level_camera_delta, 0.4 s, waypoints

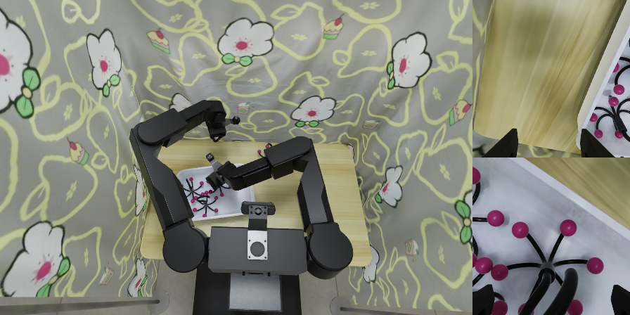R -87 1089 476, -25 92 30, 76 0 65, 81. L -107 1009 639, -14 99 -8, 31 -3 -95, 44. Camera 1209, -1 89 47, 100 1 0

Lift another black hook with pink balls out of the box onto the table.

R501501498498500500498 L500500500500500500501
